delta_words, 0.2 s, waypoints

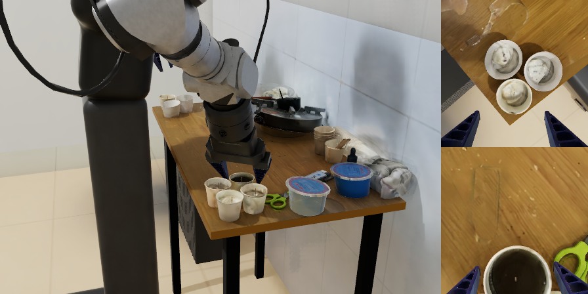R 46 470 947, 16 87 47, 95 0 -32, 68. L -175 365 1543, 31 94 -14, -40 0 -91, 62. Camera 512, 0 39 92, 100 0 0

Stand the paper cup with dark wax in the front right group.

R up 19 near 2 tipaway 0 open 1 L right 0 cw 1 close 1
